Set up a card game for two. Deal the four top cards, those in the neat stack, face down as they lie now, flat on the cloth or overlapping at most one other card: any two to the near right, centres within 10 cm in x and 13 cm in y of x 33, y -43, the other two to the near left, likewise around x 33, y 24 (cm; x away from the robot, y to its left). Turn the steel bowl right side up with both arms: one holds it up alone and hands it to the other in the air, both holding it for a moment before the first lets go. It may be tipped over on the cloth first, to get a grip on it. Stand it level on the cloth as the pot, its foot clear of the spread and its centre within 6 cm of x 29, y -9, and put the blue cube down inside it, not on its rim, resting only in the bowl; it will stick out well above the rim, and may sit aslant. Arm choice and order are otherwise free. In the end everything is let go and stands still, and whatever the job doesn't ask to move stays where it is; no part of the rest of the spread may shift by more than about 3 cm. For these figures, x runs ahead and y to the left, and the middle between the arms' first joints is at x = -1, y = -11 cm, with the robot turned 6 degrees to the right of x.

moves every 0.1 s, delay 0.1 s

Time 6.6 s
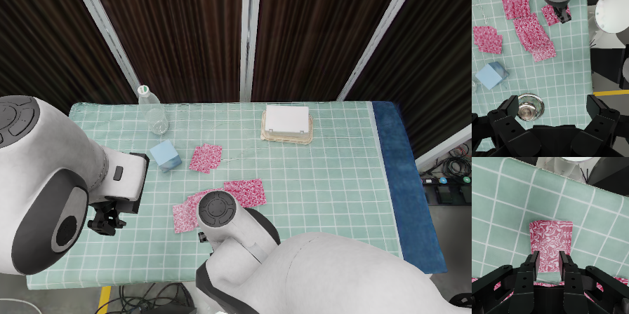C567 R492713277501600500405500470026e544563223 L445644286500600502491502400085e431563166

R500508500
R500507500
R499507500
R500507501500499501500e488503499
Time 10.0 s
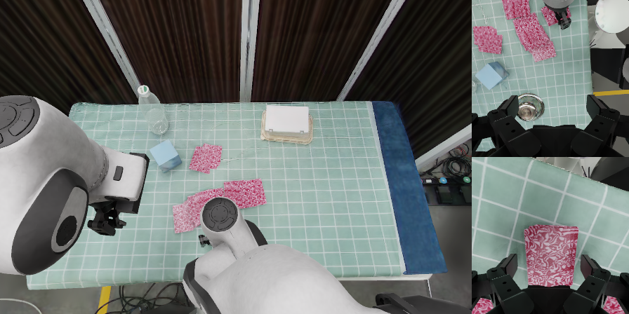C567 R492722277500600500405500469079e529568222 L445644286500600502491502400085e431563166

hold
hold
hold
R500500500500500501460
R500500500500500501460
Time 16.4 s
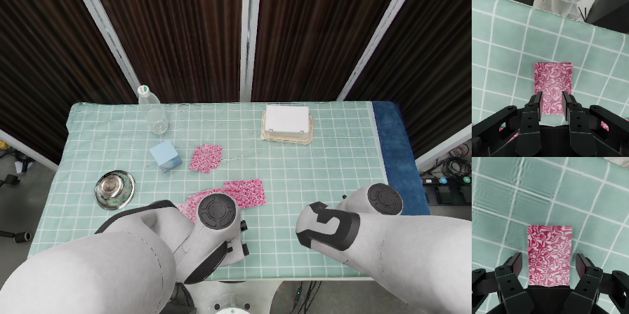C567 R572720285500600500405500469068e555564226 L491715278499600500404499471025e451559227

R500486499 L500506501
R501490499 L501503500
R500492500 L501502500
R500493500 L501503500
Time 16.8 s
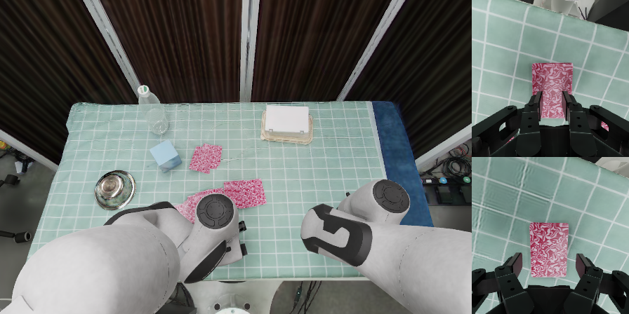C567 R572715285500600500405500469068e556561220 L491717278500600500404500472025e452560229

R501493500 L501503500501501500500
R501493499 L500503500
R501493499 L500503500
R500496500
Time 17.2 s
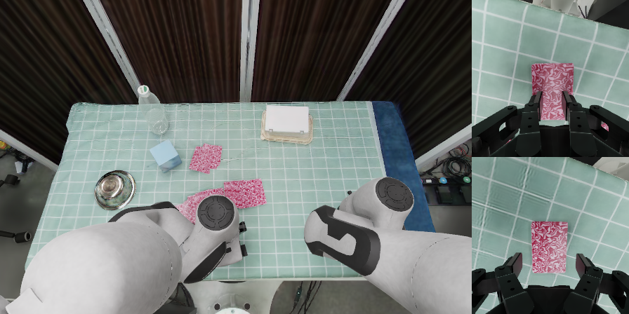C567 R572712285500600500405500469068e557560217 L491718278500600501404500473025e453561230

hold
hold
hold
L500502500
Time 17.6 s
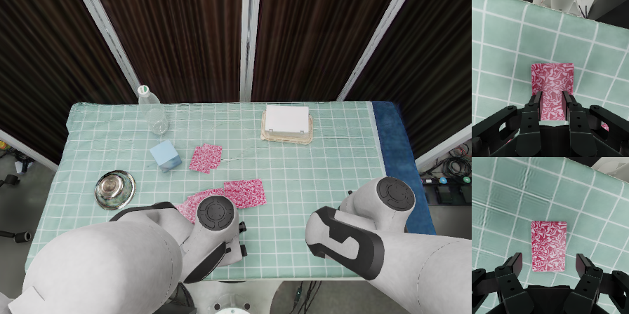C567 R572712285499600500405499469068e558559216 L491718278500600501404500473025e453561231

L500503500
L500504500
L501503500
L500503500
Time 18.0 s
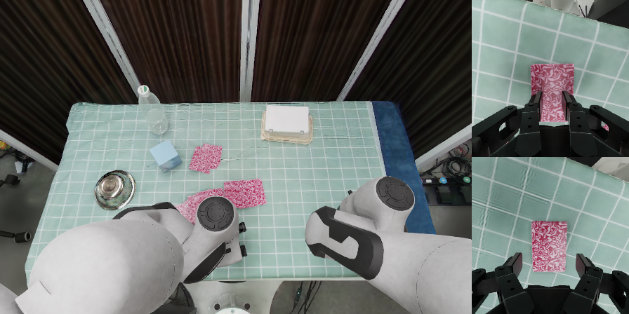C567 R572712285500600500405500469068e557559217 L491719278500600501404500473025e454562232

L500503500
L500503500
L501503500
L500500500
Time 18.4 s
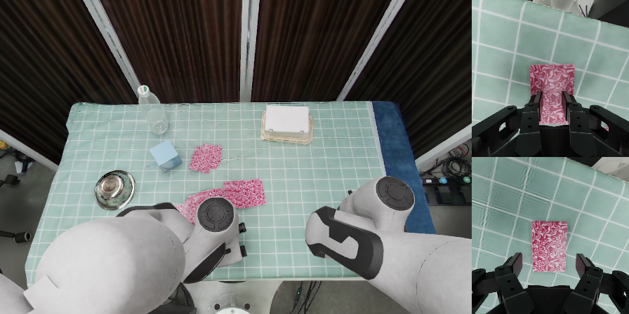C567 R572712285500600500405500469068e557559217 L491720278500600501404500473025e455562233

L500500500
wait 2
L500498500
L500496500
L500496500500500500519
L499497499500500500519
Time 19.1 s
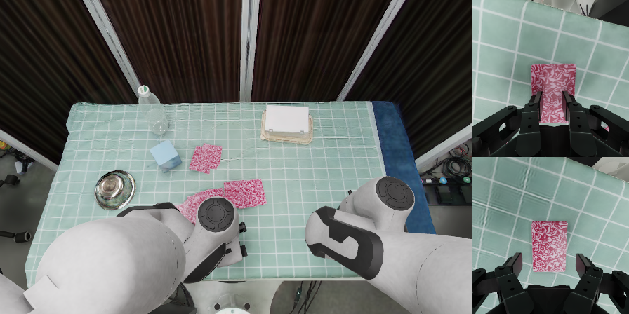C567 R572712285500600500405500469068e557559217 L491719278500600501404500472028e454562232

L500500499500500500535
L500502499500500500526
L500504499500500500533
L500507499500500500524
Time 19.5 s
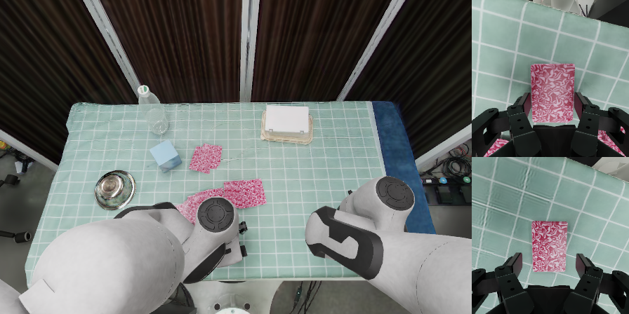C567 R572712285500600500405500469068e557559217 L491720278500600501404500473064e455562232

L500508500500500500515
L501507501500500500506
L501504501
hold
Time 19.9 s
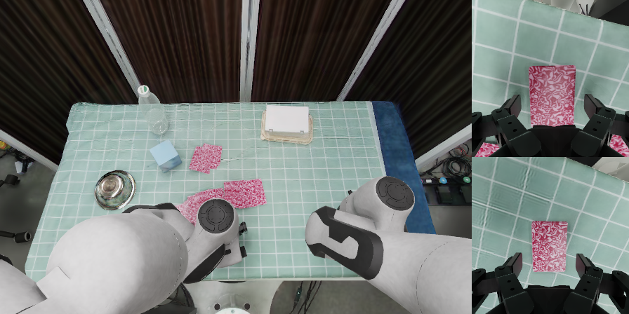C567 R572712285500600500405500469068e557559217 L491722278500600501404500473079e456563234

hold
hold
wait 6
L500501500500500500460
R500500499 L500501500500500500460
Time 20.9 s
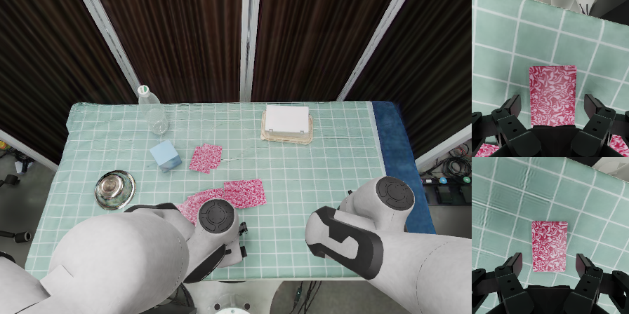C567 R572712285500600500405500469068e557559217 L491722278500600501404500473076e456563235

L500501500500500500460
L500500500500500500467
L500500500500500500477
L500501499500500500482
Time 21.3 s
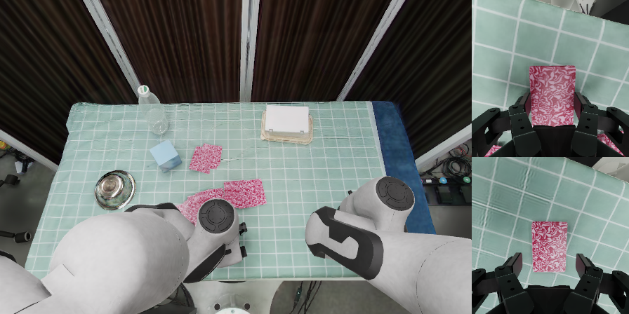C567 R572712285500600500405500469068e557559217 L491722278500600501404500473053e456563235

L500500500500500500482
L500500500500500500482
R490493502500498500500 L495486500
R480487504501495501500 L491472499
R480487503500496501500 L490471499
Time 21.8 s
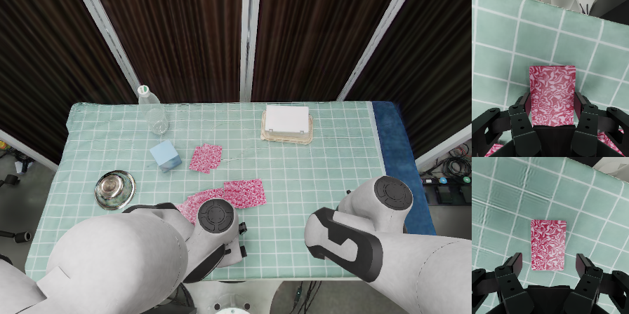C567 R568709286500600501406500466068e558559215 L490718278500600502404500472053e454562231

R484489501500497501500 L483476497
R484490502500496500500 L477483497
R482489503501496501500 L475483499
R478490503500496501500 L472488499
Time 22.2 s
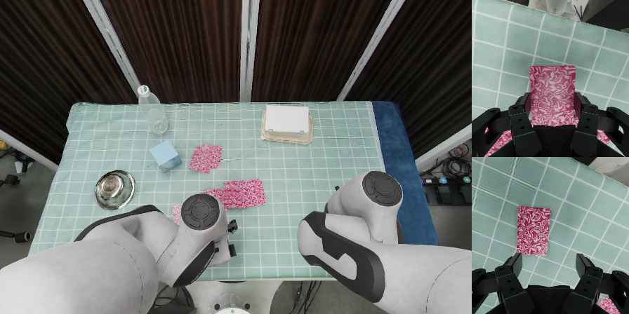C567 R560705287499600501408499460068e558557210 L481709278500600502404500472053e446557222

R476491504500495501500 L470498497
R467492506501493501506 L463502498
R466494506501494501506 L463499499
R470499505501495501505 L465498498
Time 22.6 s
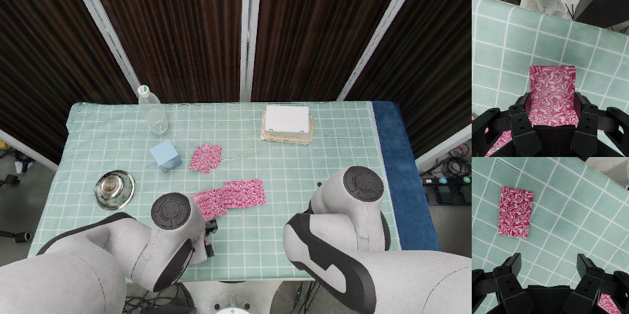C567 R549702289497600503412499452074e557557208 L468709277499600501404500472053e441555217

R470500507501494501500 L465499498
R469501508501494502500 L464499499
R468500507500494502500 L464499499
R468500507501494501500 L465499499
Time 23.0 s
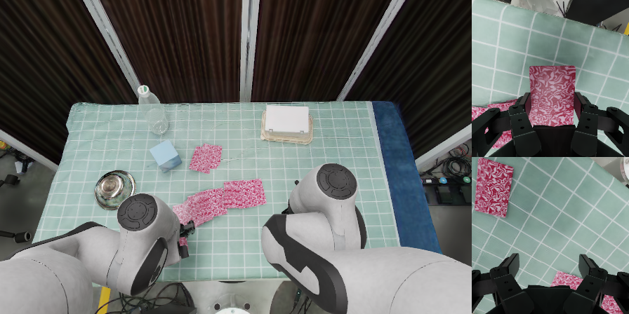C567 R536702291495600504417498445075e553557210 L453710277500600501404500472053e437555214

R468500507501494501500 L465500498
R468500507501494501500 L465500498
R469500507500494501500 L464499498
R469500507500494501505 L464499499
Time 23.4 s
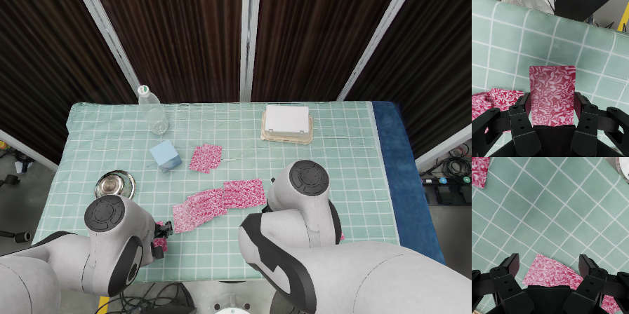C567 R523701294494600505422498437075e549558212 L439710276500600501404500472053e433555213

R468500507500494501505 L465499499
R468500507501494502505 L466501498
R469500507501494502500 L466502498
R482501504500497501500 L479502499
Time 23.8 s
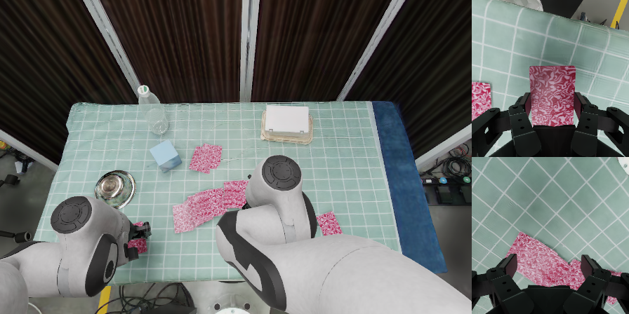C567 R509701296491599506428498430082e545560214 L424710275500600501404500472053e430555214

R485501504500497500500 L485509500
R484500504500496500500 L489514500
R479499504500496501500 L485517500
R486501503 L491509501
